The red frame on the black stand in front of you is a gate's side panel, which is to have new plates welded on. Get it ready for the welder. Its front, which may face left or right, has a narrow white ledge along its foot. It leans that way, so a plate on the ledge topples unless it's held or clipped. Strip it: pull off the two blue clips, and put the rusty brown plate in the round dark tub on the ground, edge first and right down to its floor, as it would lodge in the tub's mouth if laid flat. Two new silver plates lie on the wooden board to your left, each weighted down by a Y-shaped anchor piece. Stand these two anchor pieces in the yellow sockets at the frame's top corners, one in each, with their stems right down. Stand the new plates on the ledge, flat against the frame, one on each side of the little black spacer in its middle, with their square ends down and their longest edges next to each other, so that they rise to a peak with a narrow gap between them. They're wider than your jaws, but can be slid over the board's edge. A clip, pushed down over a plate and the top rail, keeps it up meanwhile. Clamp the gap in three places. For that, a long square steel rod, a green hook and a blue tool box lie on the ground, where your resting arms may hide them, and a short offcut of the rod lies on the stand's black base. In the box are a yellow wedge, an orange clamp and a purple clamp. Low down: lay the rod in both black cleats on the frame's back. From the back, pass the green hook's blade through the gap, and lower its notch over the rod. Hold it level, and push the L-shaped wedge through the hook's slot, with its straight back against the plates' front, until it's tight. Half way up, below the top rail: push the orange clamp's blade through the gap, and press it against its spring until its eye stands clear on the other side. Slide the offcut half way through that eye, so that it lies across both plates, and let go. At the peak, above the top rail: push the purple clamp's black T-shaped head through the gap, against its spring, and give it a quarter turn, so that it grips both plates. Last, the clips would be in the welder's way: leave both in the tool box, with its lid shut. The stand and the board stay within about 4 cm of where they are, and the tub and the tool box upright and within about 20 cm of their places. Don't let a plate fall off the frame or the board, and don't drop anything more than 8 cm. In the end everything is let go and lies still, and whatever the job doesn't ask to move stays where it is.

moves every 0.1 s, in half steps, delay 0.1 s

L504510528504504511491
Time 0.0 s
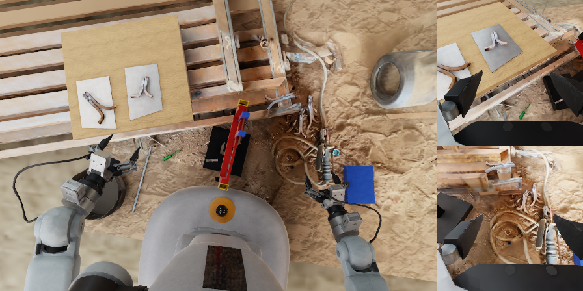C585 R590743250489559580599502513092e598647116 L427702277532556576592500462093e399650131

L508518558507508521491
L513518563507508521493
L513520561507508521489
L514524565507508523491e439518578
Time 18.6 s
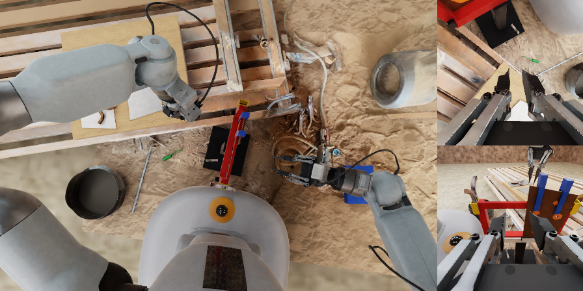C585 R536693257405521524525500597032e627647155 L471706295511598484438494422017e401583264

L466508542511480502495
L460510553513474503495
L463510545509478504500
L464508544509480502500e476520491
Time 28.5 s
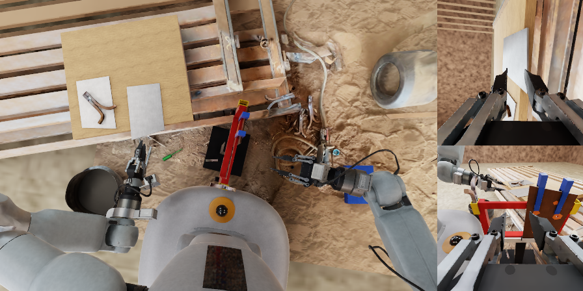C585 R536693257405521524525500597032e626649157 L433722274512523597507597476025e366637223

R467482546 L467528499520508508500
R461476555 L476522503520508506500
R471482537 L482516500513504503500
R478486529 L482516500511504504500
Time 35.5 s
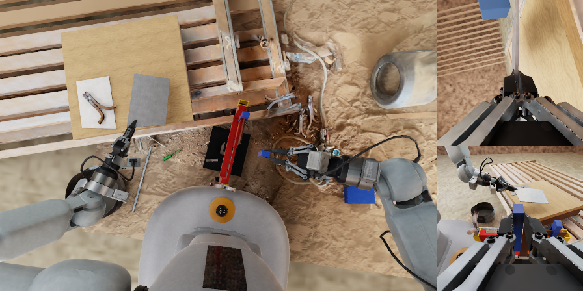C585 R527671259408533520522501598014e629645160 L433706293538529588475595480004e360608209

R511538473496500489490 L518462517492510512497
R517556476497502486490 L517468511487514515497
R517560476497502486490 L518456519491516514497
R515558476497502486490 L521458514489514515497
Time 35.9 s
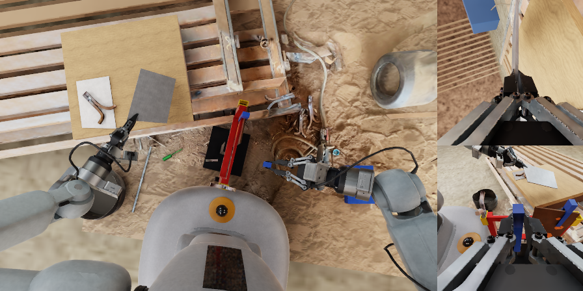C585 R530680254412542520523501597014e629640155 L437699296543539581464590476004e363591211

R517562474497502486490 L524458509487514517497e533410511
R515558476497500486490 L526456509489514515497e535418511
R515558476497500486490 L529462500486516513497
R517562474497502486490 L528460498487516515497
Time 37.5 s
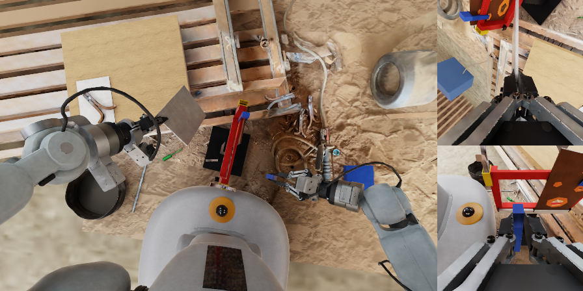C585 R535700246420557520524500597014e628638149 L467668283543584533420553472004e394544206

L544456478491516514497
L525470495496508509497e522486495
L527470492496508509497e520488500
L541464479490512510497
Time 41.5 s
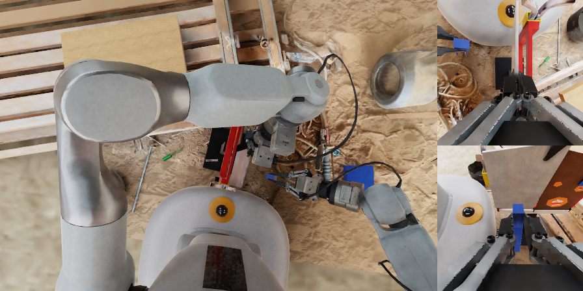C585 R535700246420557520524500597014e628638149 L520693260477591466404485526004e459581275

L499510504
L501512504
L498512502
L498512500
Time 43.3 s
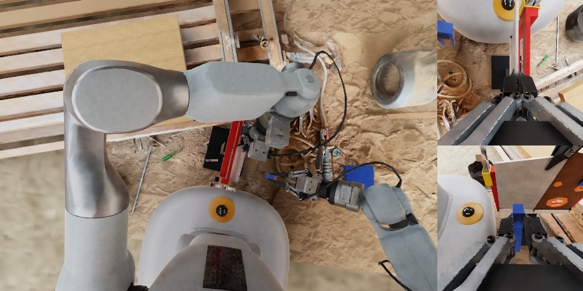C585 R535700246420557520524500597014e628638149 L517698264476591466404484524004e458586278

L493506497504500501497
L490506492508500498497
L487504488507502496497
L483502489507502494497
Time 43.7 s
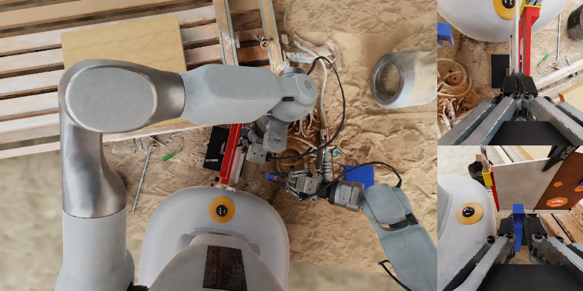C585 R535700246420557520524500597014e628638149 L516698263478592469404485524004e455585278

L482502492505502493497
L482502492503502493497
L483500496501500494497
L481502498499500494497
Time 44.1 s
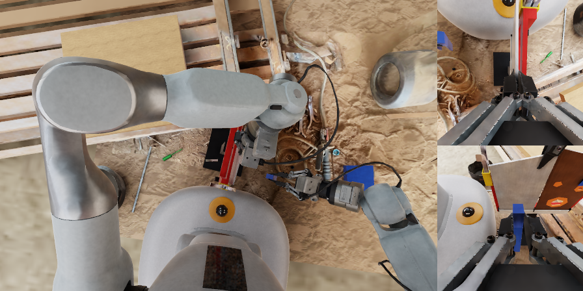C585 R535700246420557520524500597014e628638149 L514698262483594472403490524004e449583277

L485502499
L488504501497502497497e477514505
L488506503495502495497e473520506
L490506502
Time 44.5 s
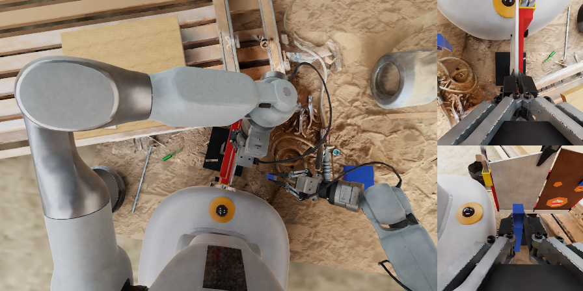C585 R535700246420557520524500597014e628638149 L512698263487594470403495524004e445584278

L494504499
L495504497
L495504497
L495504497
L495504497
L495504497
L495504497
R480470500503500512490 L495504497
R459440501505500525490 L495504497
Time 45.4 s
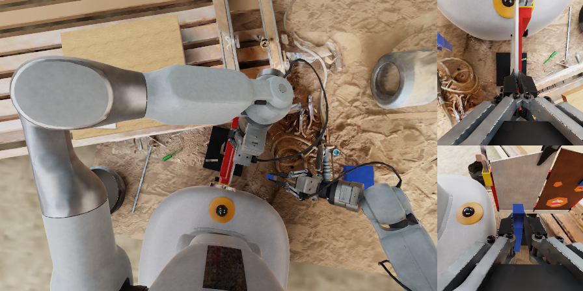C585 R534698246418554520524501597014e627639148 L512698263487594469403495524004e443585278

R449426503509500531490 L495504497
R449428503509502531490 L495504497
R449428501509500531490 L495504497
R449426501509500531490 L495504497
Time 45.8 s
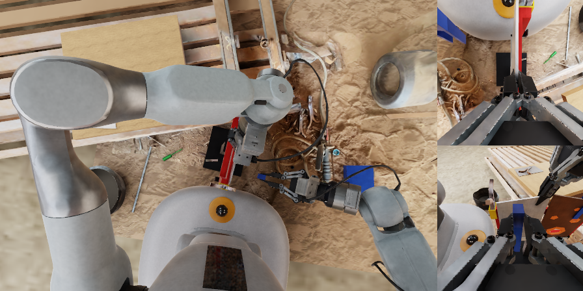C585 R524683246408533523525501597014e624644146 L512698263487594469403495524004e443585278

R458450503504500520490 L495504497
R466476503502500508490 L495504497
R474488503 L495504497
R478490501501500504490 L495504497
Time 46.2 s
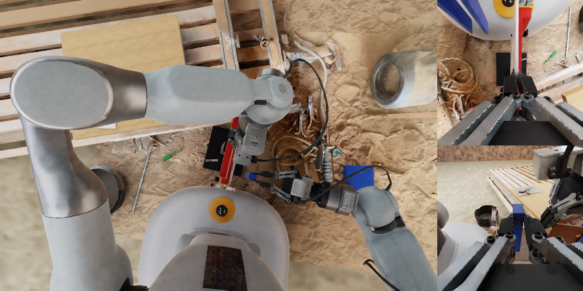C585 R517676247406524524525501597014e622648146 L512698263487594469403495524004e443585278

R482490502 L495504497
R486492501 L495504497
R486492501500500502490 L495504497
R486492501 L495504497
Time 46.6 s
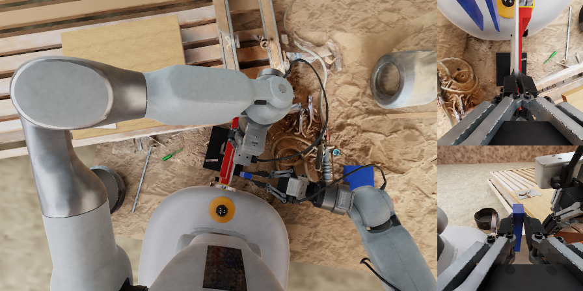C585 R514675248405522524525501597014e622650148 L512698263487594469403495524004e443585278

R486492501501500504490 L495504497
R490494500 L495504497
R494498501 L495504497
L495504497
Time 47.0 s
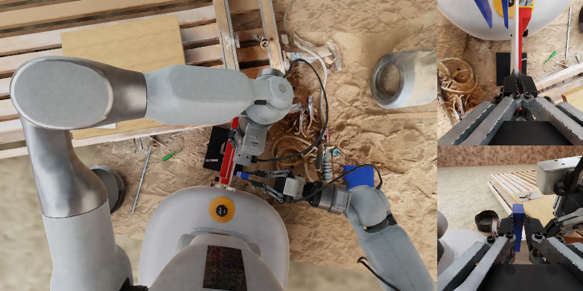C585 R512674248405521524525502597014e622651148 L512698263487594469403495524004e443585278

L495504497
L495504497
L495504497
L495504497
L495504497
L495504497
R492498502 L495504497
R486498503 L495504497
R482498502 L495504497
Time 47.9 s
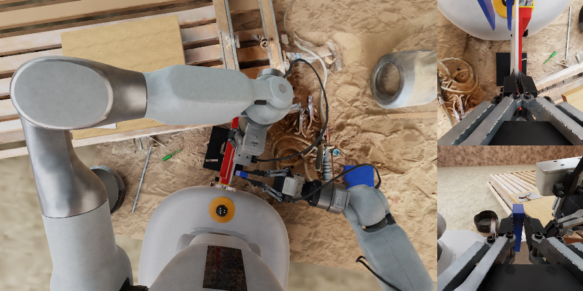C585 R511674249405521524525502597014e622652149 L512698263487594469403495524004e443585278

R480498502 L495504497
R482500502 L495504497
R484500501502498500490 L495504497
R490506500 L495504497
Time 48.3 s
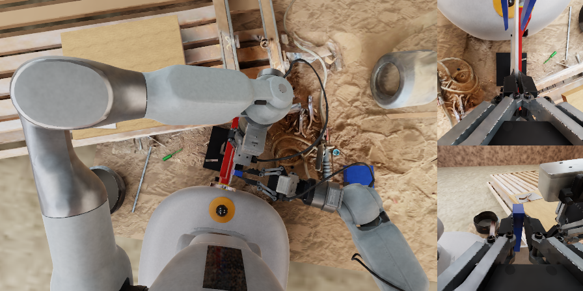C585 R508674249405521524525501597014e621655151 L512698263487594469403495524004e443585278

R492510500 L495504497
R496514501 L495504497
R498516502 L495504497
R498518502 L495504497
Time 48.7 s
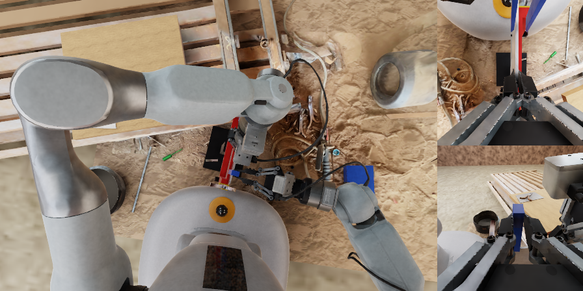C585 R507677249405521524524500597014e620656152 L512698263487594469403495524004e443585278

R498518500 L495504497
R496518501 L495504497
R496518501 L495504497
R496518501 L495504497
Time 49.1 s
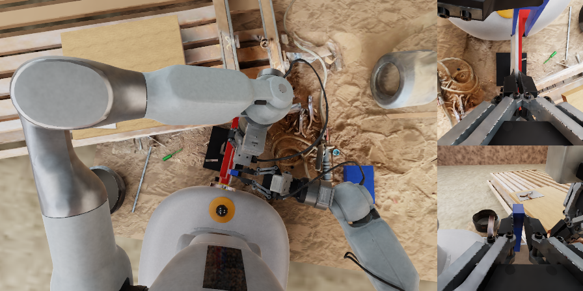C585 R506681250405521524524501597014e619658152 L512698263487594469403495524004e443585278

R496518501 L495504497
R500516498498500498490 L495504497
R503516497497500497490 L495504497
R503518497 L495504497
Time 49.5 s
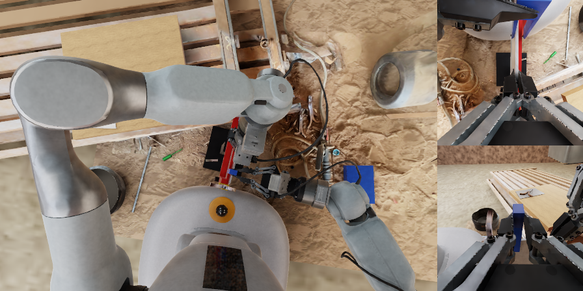C585 R506684250405522524524501597014e619659152 L512698263487594469403495524004e443585278

R503520497 L495504497
R502520500 L495504497
R504524499 L495504497
R504522499 L495504497
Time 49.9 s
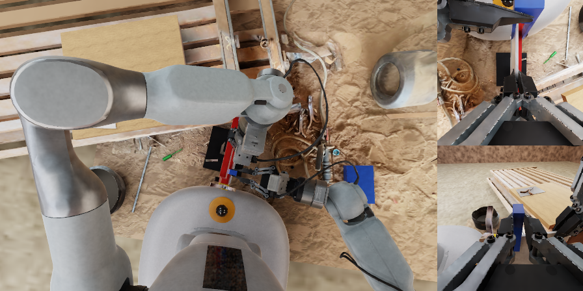C585 R506686249405522524524501597014e618660152 L512698263487594469403495524004e443585278

R504522501500500500490 L495504497
R504518499500500502490 L495504497
R504516501 L495504497
R504516499 L495504497
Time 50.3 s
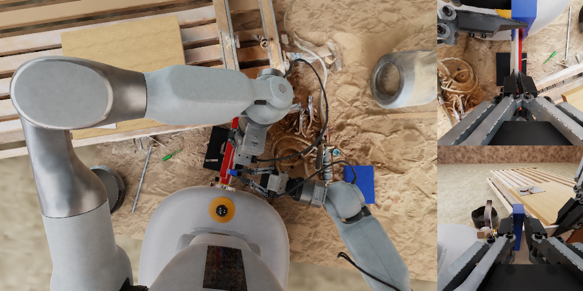C585 R506689250405521524524500597014e617661151 L512698263487594469403495524004e443585278

R504516499500500502490 L495504497
R504512499 L495504497
R502510500 L495504497
R502506500 L495504497
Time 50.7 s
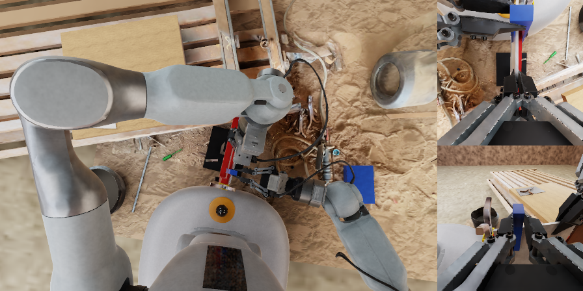C585 R506690250405519524524500597014e617662151 L512698263487594469403495524004e443585278

R502506500 L495504497
R502506500 L495504497
R502506500 L495504497
R502504500 L495504497
R502504500 L495504497
R502504500 L495504497
R502504500498500498515 L495504497500500502519
R502504500498500498515 L495504497498500502519
R500498500500500500512 L498502498498500500515
